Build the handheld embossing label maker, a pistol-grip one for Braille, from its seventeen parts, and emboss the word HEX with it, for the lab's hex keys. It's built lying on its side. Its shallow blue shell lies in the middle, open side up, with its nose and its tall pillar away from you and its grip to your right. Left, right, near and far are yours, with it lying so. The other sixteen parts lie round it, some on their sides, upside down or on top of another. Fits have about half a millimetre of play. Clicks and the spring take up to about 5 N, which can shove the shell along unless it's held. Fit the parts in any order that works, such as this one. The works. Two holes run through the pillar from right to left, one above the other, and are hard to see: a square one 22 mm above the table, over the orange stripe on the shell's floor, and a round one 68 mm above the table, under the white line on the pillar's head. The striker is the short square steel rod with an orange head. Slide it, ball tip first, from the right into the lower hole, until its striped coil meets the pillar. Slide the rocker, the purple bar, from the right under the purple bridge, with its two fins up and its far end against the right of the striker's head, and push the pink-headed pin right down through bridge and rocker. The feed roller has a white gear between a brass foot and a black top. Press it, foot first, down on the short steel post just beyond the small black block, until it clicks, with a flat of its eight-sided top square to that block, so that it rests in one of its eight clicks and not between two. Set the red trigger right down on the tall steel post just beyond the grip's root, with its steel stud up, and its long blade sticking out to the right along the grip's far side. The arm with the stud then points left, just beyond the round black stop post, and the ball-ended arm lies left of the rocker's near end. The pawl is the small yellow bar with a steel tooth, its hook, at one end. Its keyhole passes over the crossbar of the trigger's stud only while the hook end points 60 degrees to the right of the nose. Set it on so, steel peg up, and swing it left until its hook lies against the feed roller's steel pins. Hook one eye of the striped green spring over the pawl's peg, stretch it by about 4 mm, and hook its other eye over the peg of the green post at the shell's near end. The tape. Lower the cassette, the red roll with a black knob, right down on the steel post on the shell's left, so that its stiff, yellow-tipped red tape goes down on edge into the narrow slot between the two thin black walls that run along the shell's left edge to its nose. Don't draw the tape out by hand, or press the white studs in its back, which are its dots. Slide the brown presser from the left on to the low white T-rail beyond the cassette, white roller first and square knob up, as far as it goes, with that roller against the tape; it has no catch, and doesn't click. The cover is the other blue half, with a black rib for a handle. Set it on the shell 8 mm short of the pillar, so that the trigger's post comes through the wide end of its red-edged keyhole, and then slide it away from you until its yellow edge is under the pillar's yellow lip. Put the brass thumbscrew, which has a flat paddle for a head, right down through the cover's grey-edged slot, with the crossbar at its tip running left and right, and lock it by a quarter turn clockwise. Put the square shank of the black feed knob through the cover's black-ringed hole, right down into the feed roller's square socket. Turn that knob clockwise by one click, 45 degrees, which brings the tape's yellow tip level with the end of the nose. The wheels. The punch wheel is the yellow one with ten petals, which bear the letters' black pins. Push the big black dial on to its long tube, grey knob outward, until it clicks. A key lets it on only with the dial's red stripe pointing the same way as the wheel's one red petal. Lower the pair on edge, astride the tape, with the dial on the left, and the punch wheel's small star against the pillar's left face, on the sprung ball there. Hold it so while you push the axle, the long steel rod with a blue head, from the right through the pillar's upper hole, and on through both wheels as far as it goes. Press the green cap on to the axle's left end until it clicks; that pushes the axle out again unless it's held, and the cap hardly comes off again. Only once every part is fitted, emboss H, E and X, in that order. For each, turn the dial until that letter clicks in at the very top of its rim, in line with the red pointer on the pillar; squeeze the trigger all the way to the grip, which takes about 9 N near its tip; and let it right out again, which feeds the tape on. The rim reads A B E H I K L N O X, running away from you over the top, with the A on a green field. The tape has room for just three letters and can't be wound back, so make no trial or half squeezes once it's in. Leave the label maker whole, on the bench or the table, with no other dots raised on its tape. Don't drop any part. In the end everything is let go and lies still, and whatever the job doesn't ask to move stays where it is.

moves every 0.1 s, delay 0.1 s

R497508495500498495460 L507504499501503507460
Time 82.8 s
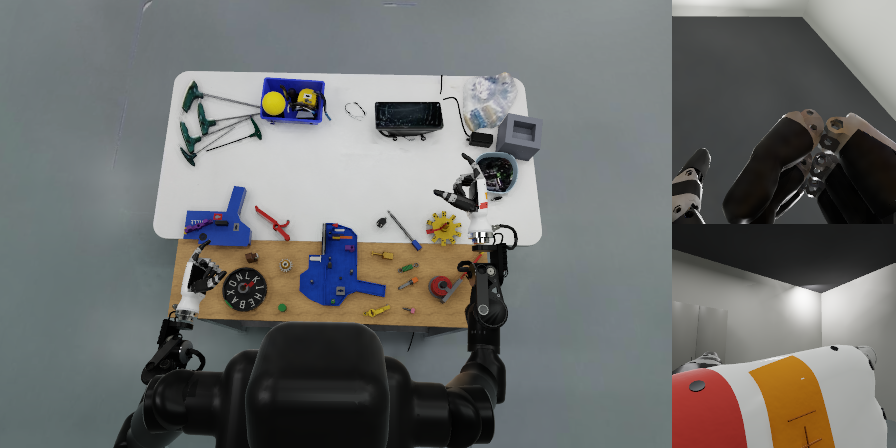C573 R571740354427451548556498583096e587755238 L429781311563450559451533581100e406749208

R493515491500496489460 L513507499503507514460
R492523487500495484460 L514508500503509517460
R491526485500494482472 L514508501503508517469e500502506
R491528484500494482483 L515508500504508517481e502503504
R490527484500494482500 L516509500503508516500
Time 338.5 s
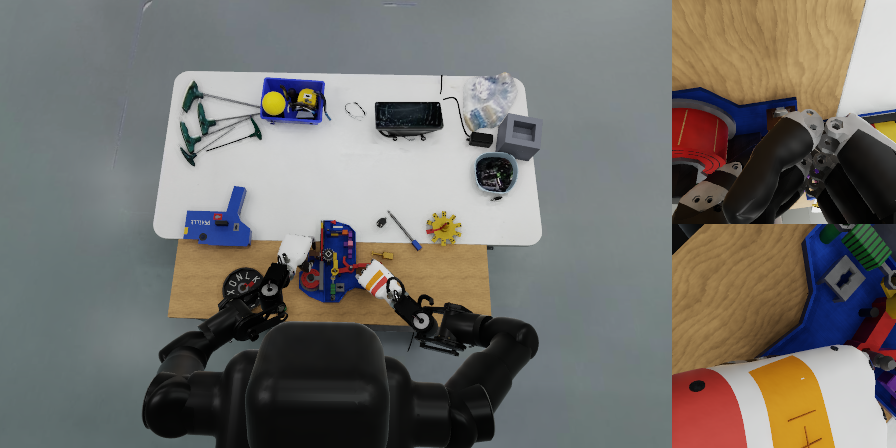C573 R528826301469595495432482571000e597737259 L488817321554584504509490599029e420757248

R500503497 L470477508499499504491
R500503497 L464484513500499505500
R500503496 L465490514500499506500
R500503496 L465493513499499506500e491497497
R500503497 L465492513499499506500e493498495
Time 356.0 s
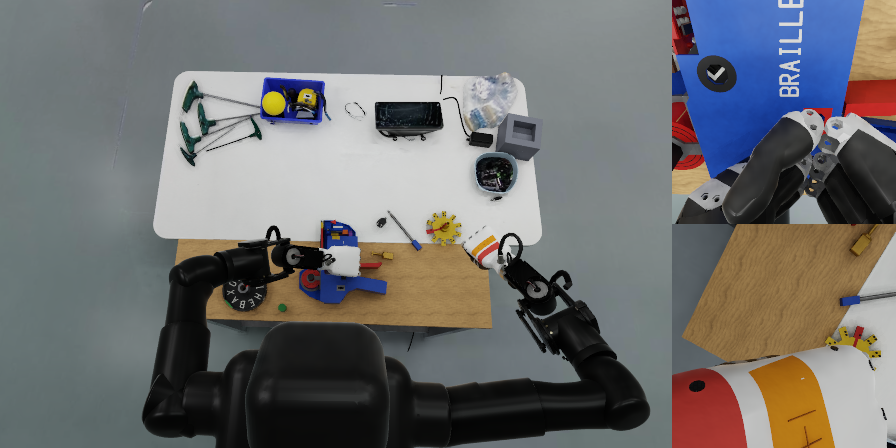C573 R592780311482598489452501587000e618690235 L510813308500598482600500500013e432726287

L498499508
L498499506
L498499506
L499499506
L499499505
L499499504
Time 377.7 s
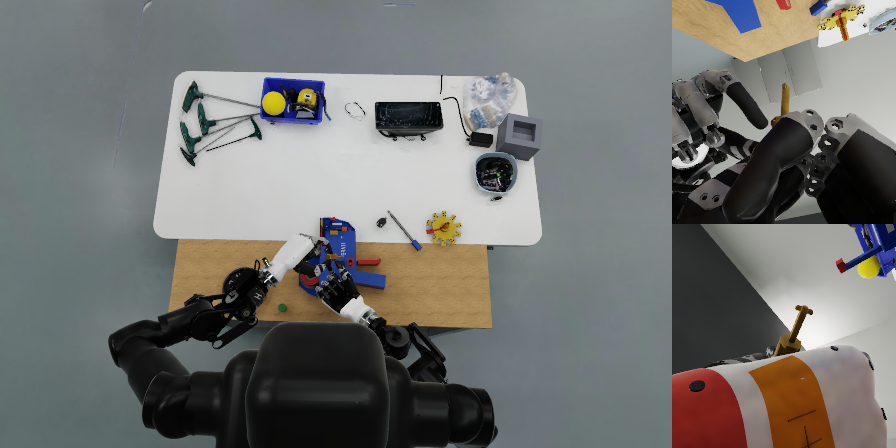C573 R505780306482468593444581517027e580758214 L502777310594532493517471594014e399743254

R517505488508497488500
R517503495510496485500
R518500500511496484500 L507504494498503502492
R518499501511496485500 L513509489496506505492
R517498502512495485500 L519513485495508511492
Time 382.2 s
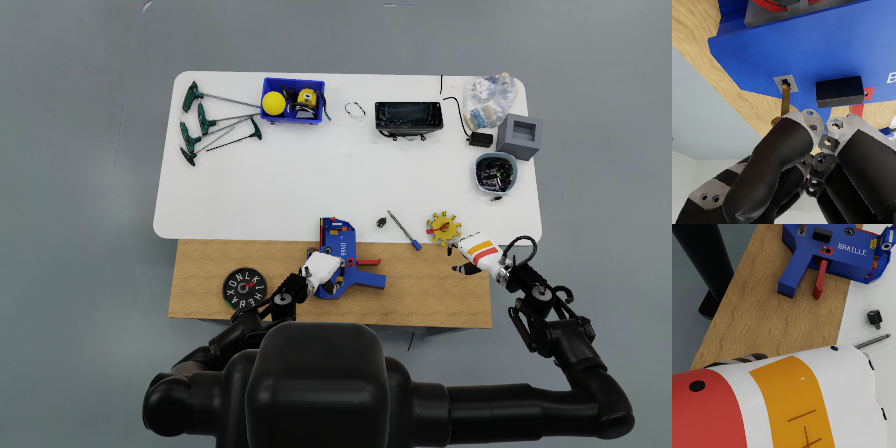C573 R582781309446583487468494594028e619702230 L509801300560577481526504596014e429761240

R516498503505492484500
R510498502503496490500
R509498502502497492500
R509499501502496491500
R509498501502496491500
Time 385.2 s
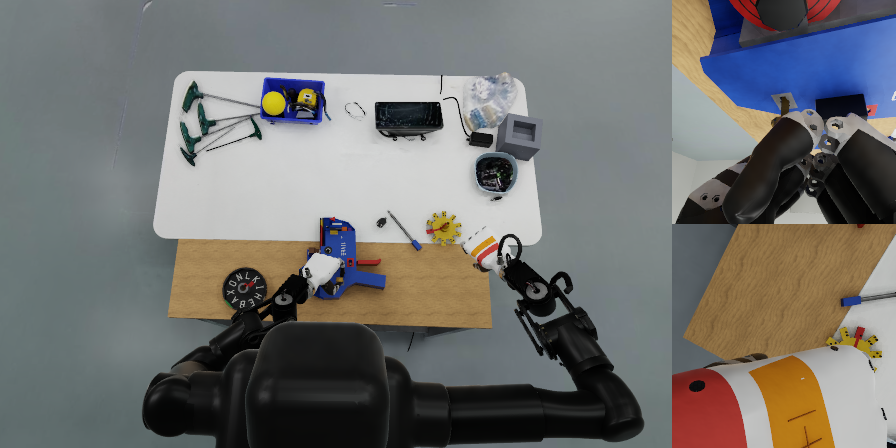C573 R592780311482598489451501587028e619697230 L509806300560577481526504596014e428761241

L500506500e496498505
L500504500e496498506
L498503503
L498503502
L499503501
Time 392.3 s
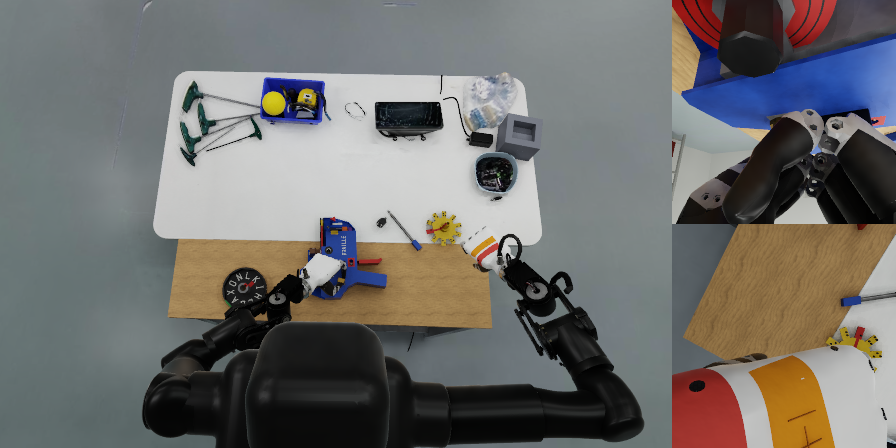C573 R592780311482598489451501587028e619697230 L510810300564573476537499593013e422758245

L498500501500518501493e488485531
L498500501500518501493e490484532
L497500503501519501493
L496500504501518500493
L496500504501518500493
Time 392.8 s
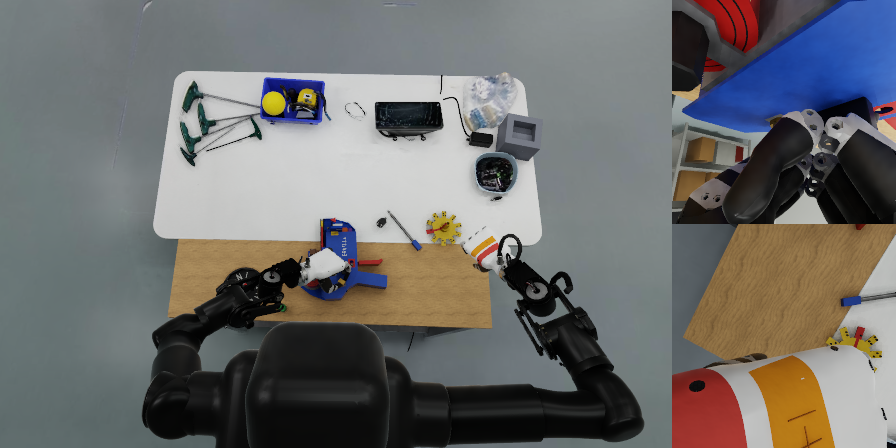C573 R592780311482598489451501587029e619697230 L510810299553573456565499576013e418752259

L497500504501518501493
L497500504501517501493
L498500503501517501493
L498500503501518501493
L499500503501518501493
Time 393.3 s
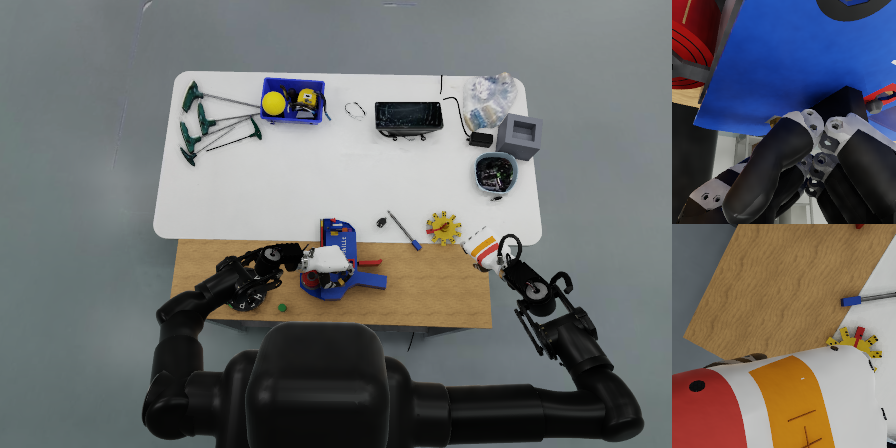C573 R592780311482598489451501587029e619697230 L509810299536573441586498551013e422745270

L499499503501518500493
L500499503501518500493
L500500503501510501493e517487515
L501500503e506492508
L500499504
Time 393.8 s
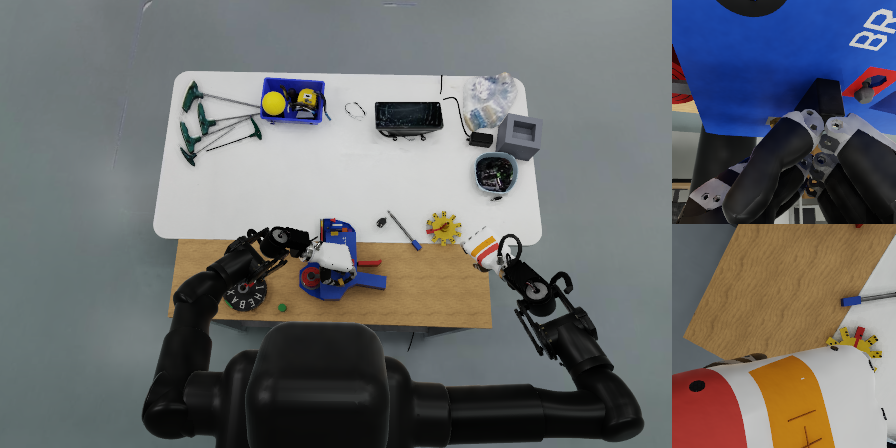C573 R592780311482598489451501587029e619697230 L508810299520573434596499527013e431739279

L500500503
L500500503
L500500503
L500500502
hold
hold
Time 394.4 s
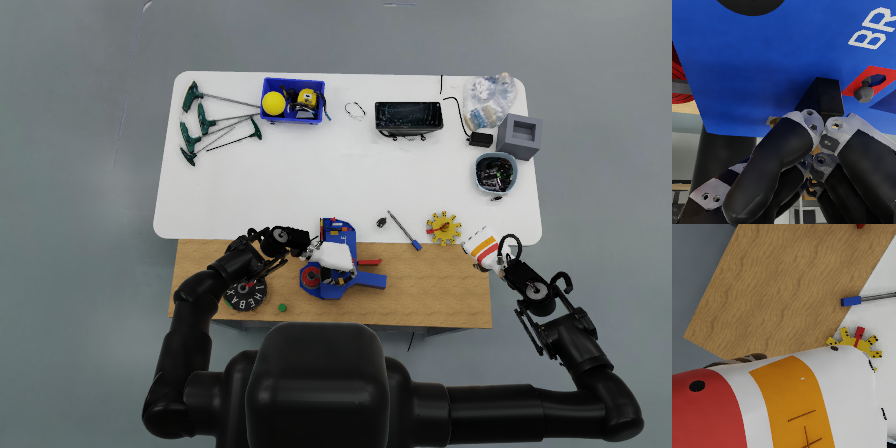C573 R592780311482598489452501587029e619697230 L508810300519573435596499527013e431738279

hold
hold
L499500500500500500519
L499500500500500500519
L500500500500500500513
L500500498499500500505
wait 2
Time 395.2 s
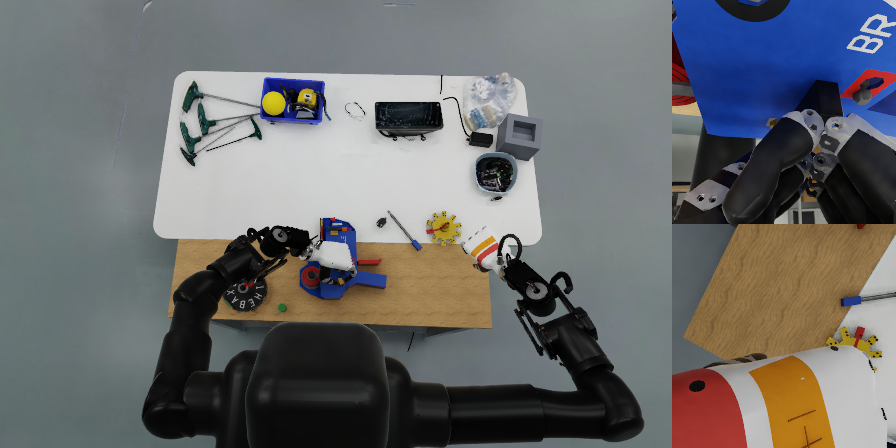C573 R592780311482598489452501587029e619697230 L508810300520574435596499528020e430738279

hold
L500490499
L501481499
L499478502506499502509
L497478503511497504509
L496483502514496506506e475488501
L495490502516496507500e481491500
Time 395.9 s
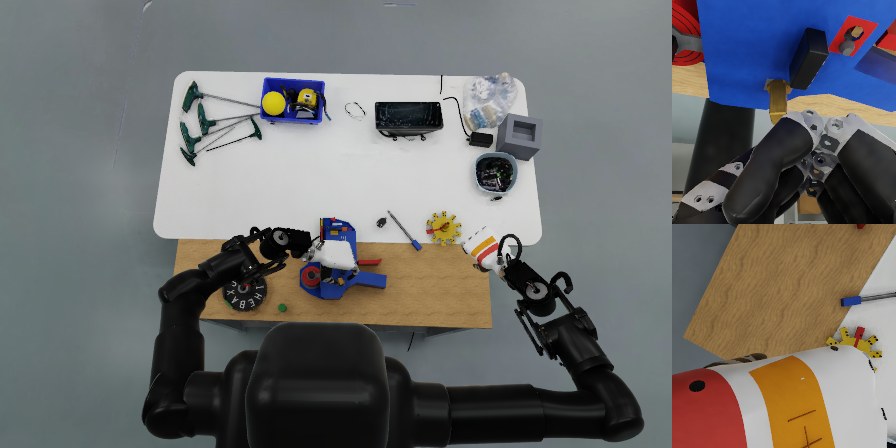C573 R592780311482598489452501587029e619697230 L509801300519580443595500530026e423736280

L496491503517496507500
L497492503517495506500
L498494500516495506500
L498495499516496507500
L499500498513497506500
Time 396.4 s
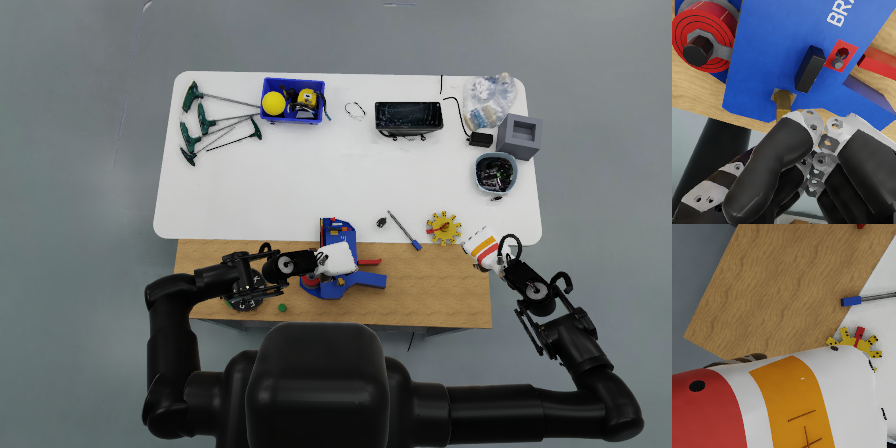C573 R592780311482598489452501587029e619697230 L507797302510596475592501540026e418735278

L501504497510497504500
L501505496505498502500
L502505495e502496504
L501506498e502494506
L501504505
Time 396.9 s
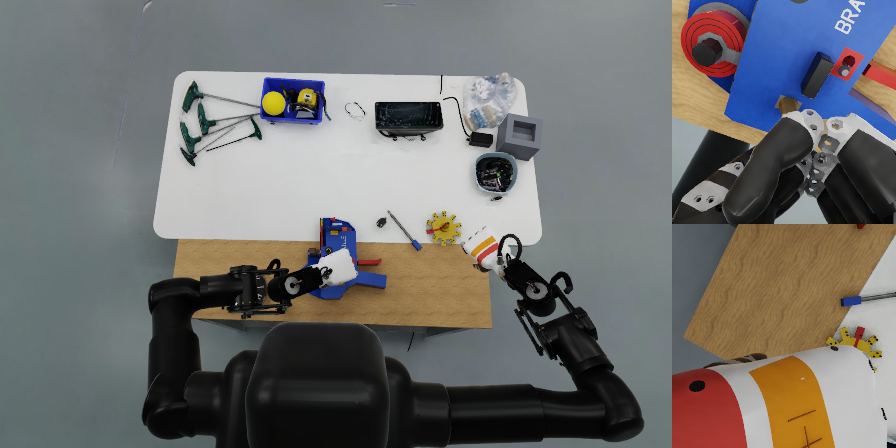C573 R592780311482598489452501587029e619697230 L507799300507598483591501542026e419736278

L500506503
L500504500
L500502499
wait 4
L501507498
L502512497
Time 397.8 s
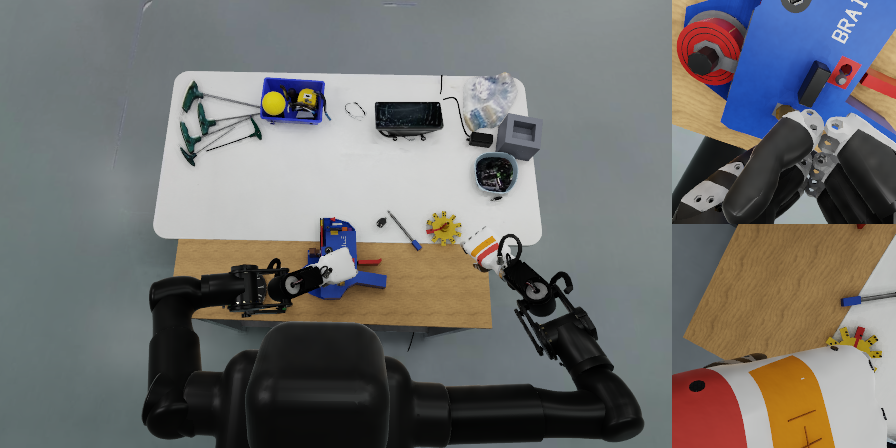C573 R592780311482598489452501587029e619697230 L507801301507598484591500542026e419736278

L502514496
L502513497
L502511497e505498503
L501509498e504496505
L502503504
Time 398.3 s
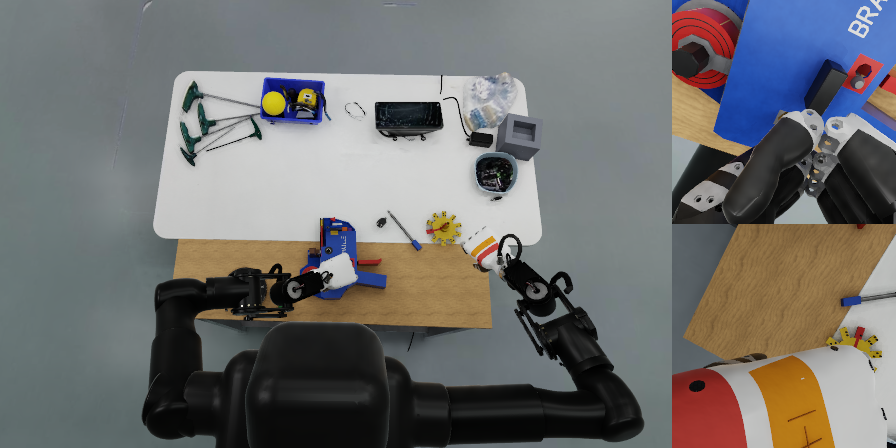C573 R592780311482598489452501587029e619697230 L508808299507598483591501542026e421737278

L501504503
L501504501
L501505500
L501506499
L501504499e503496504
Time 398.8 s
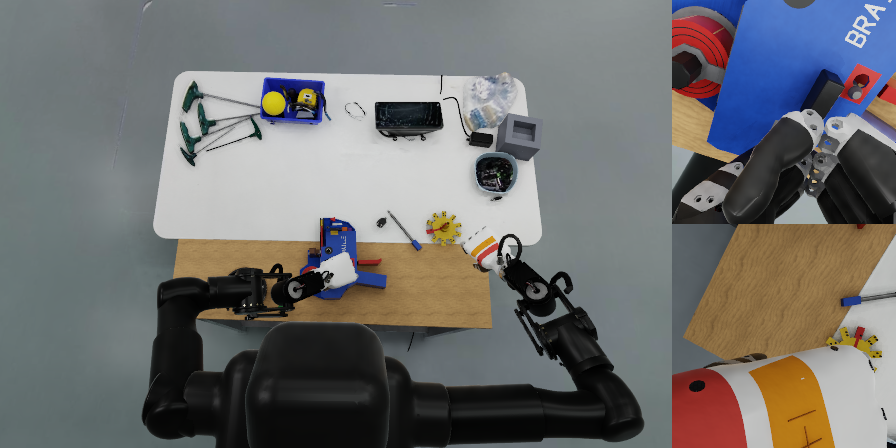C573 R592780311482598489452501587029e619697230 L508810300507598484591500542026e422737278

L501502499e503495505
L501497504
L501498502501500500471
L500499501501500500471
L500499501501500500492
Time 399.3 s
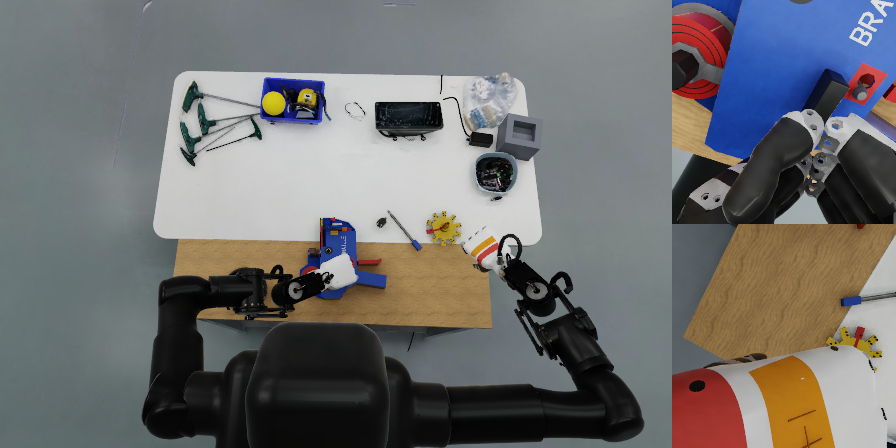C573 R592780311482598489452501587029e619697230 L508811300507598483591501542012e423736279

L501499501501500500493
L501499501501500500493
L500499501500500500493
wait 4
L500500501500506500493
L500500501500512500493
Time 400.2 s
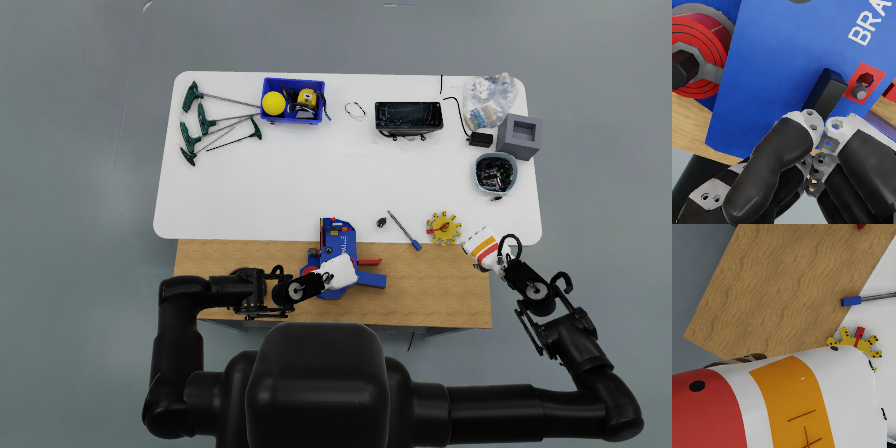C573 R592780311482598489452501587029e619697230 L508811300507598484591501541012e423736280

L499500502500514500493
L498500502500514500493
L498500502500514500493
L498501502501514501493e506484511
L498501502501513501493e508483511
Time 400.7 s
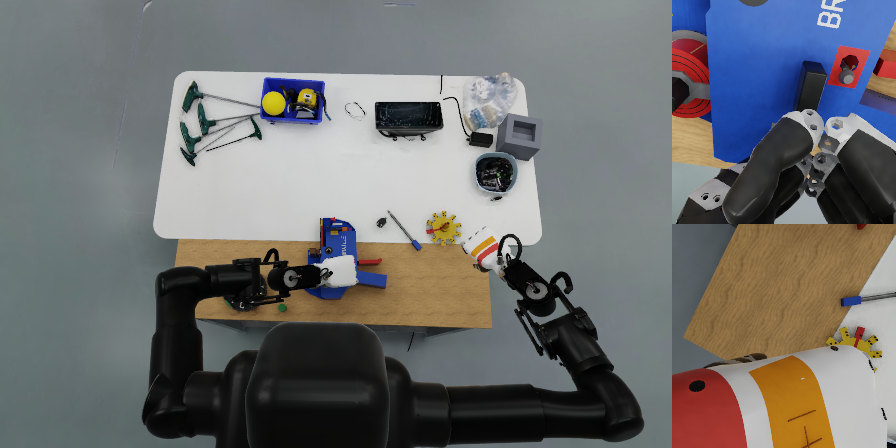C573 R592780311482598489452501587029e619697230 L508811300503598482599500517012e423730283

L500499502500514501493
L499500502500514500493
L499501502501514500493
L499501501500513501493
L499501501500513501493e514489507
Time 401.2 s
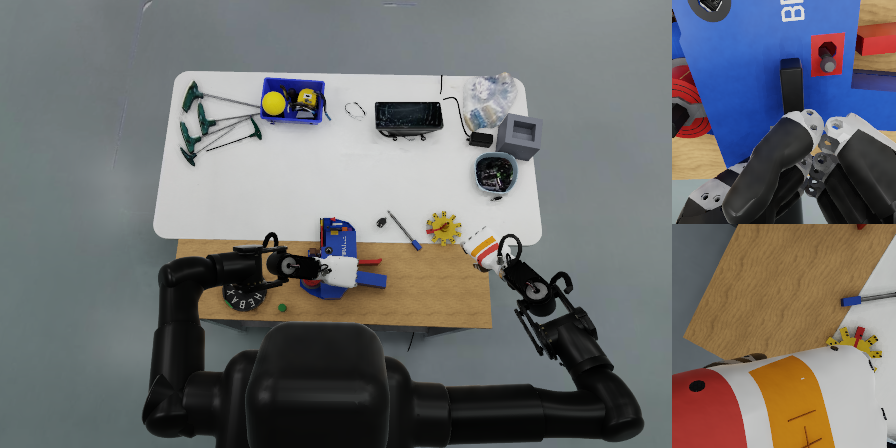C573 R592780311482598489452501587029e619697230 L508811300498598482600500492012e427725287

L499501501500508500493e510491505
hold
hold
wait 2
L500501502
hold
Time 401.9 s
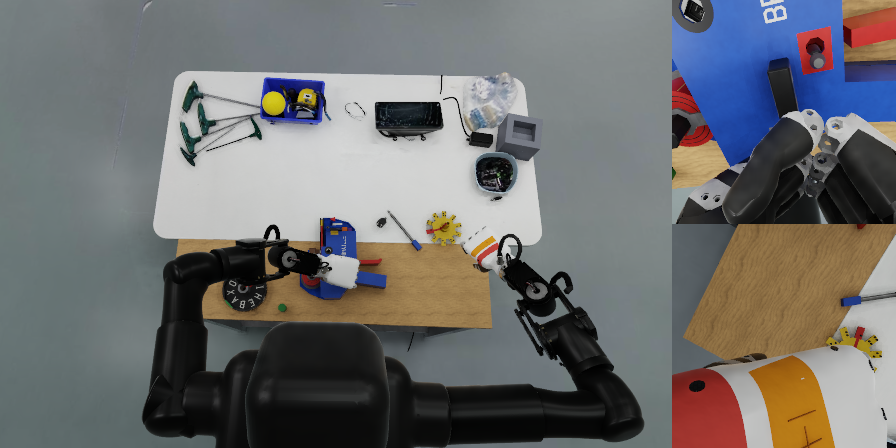C573 R592780311482598489452501587029e619697230 L508811301497598482598500482012e430722289

hold
hold
hold
L499500500501500500520
L499500500501500500520
L499500500500500500513
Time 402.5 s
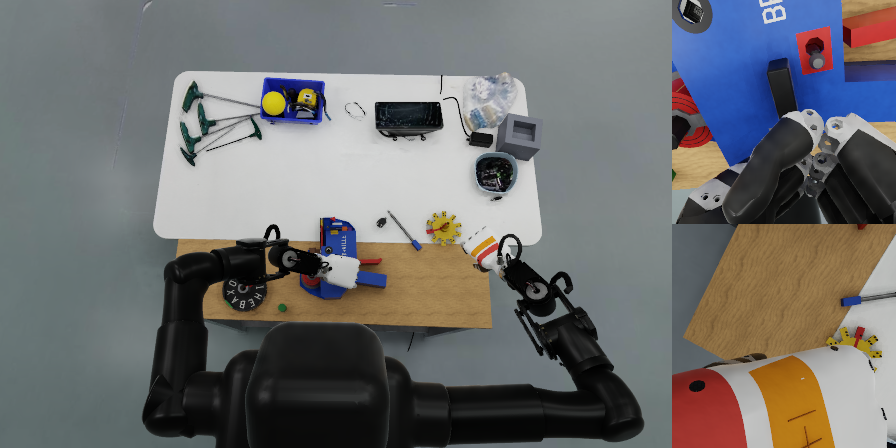C573 R592780311482598489452501587029e619697230 L508811301497599483598500482016e430722289

hold
hold
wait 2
R493504505499499500511 L500491499
R486508511499499499511 L501481500
R476511517499498499507 L490477505500496500500
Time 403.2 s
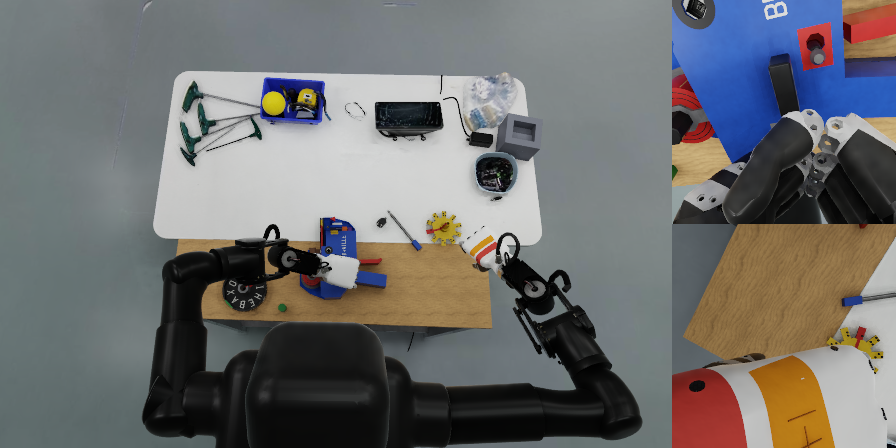C573 R591781312483598488451503587034e619700231 L508809300497598482598500482020e429721289

R471512520498497498500 L478479507500493500500
R472511519499497499500 L474483508500492500500
R472510519499497499500 L471487508500490500500
R472513519498497498500 L466490508500488500500
R468513521498496499500 L461491508500487501500
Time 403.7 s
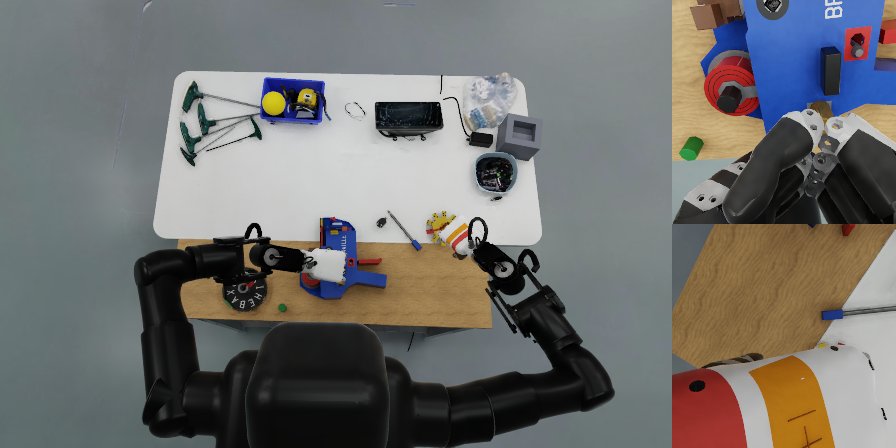C573 R579787320488598484448508585036e617712241 L497800302500598481600499495020e417714288

R479508514 L474495505500492501500
R479508514499498499500 L475496504500492500500
R477512517498497498500 L469494504500490500500
R468513520498496499500 L462493506500487500500
R480508513 L474497504500491500500
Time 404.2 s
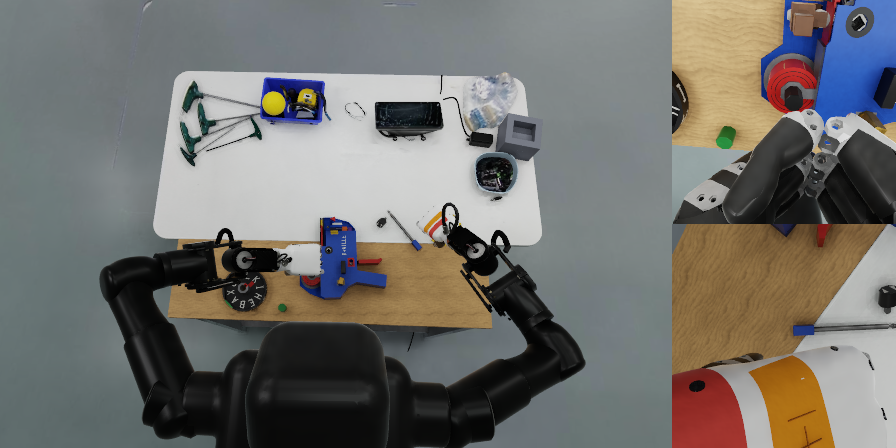C573 R568793329492598480444512582036e610721253 L483796305503598482599499512020e404710282

R479508512499498499500e486502521 L474497503499492501500
R477512516498497497500e481502528 L469494504499490500500
R470512521498496497500 L461493506500487500500
R480507514 L474496504500491500500
R479508512499498499500 L474497503500492501500
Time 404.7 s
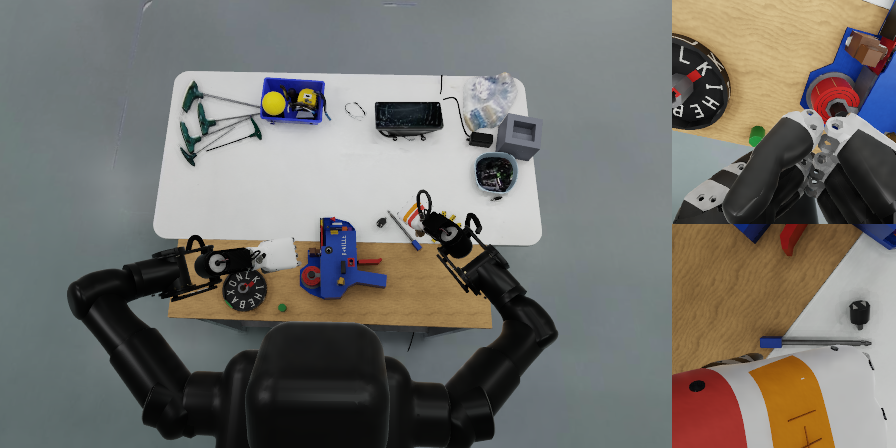C573 R557798336497597477441517579036e600724265 L468794307506598482596499528020e394705275

R476512516498497498500 L469494503500490500500
R468513519497496498500e467500529 L462493505499487500500
R479507513e478495520 L474496504499491500500
R483505512500498499500 L475496504500492500500
R483509513499498499500 L470494503500490500500
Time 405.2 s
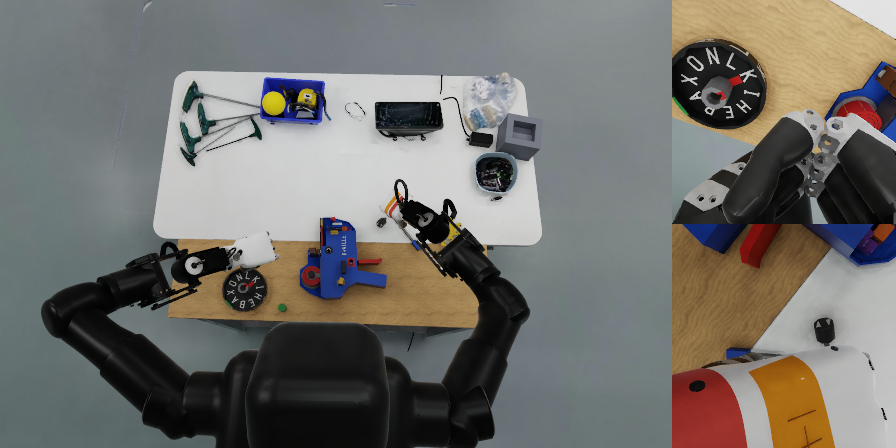C573 R547803343500596474439521576036e589725275 L455791309509598483590499543020e387701267

R477511513498497499500 L462493505500488501500
R484506509 L475496503500492501500
R489506505 L475496503499492500500
R493509504500499499500 L470495503499489499500
R492511503e483498507 L461493505500487500500
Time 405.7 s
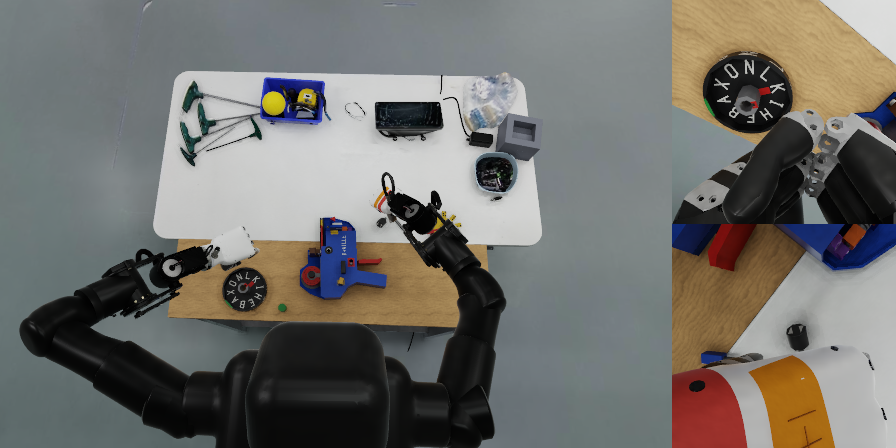C573 R541807348503596472438523575036e579727280 L442788311512598484582499557020e382697259

R493507502e488496506 L474496503500492501500
R498505502 L474496503500492501500
R499506500 L469494504500490500500e494496482
R499509498 L461493505500487500500
R500507498 L472500499498491501500
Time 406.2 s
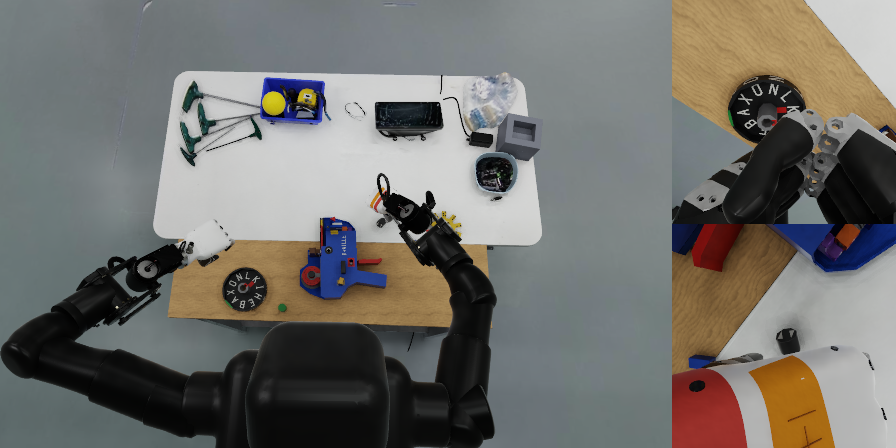C573 R539811349503596473437523574036e575727282 L427784314515598487571498570020e379693251

R499504498 L475498501499493501500
R499502499 L475496502499492500500
R499501499 L473495504500491500500
R499501499 L482497502500494500500
R499501499 L486497502500496501500
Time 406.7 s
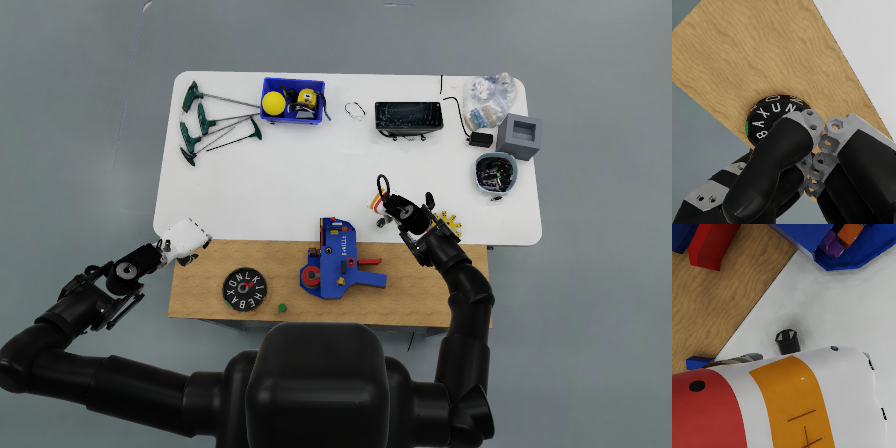C573 R539812349503596472437523574036e575727281 L415782314517598488560500580020e378691246

R499501499 L487497502500496500500
L487497502500496500500
L489498502500497500500
L493499501
L494499501500498500500
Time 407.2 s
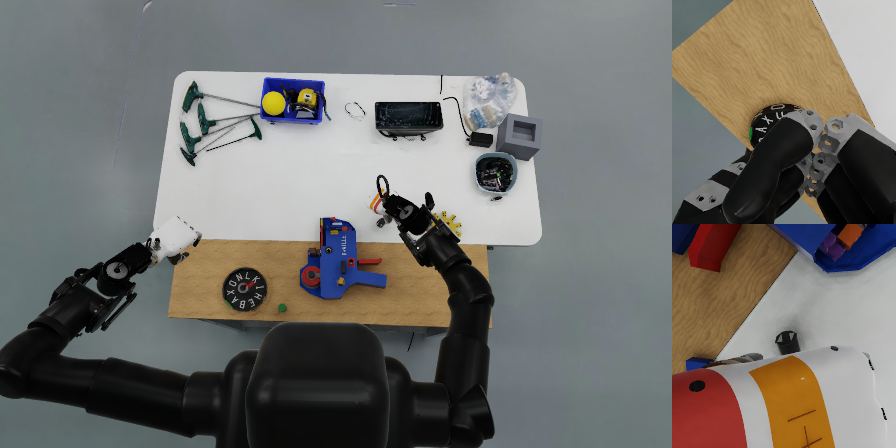C573 R539812349503596472437524574036e574727281 L410781315517598488556500583020e378690244

L494499501500497500500
L493499501
L492499501500498501500
L494499500
L496500500
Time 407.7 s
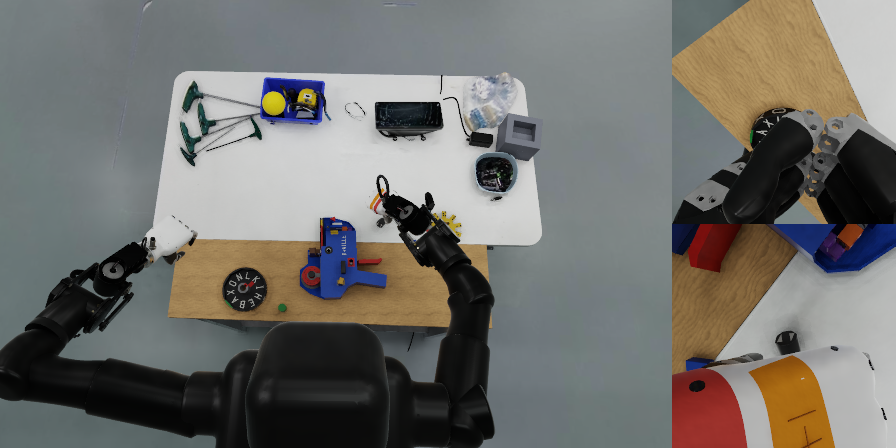C573 R539812349503596472437524574036e574727281 L407781315517598489553500585020e378690243

L498500501
hold
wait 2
R500506499499499500500
R500512498
R501515497
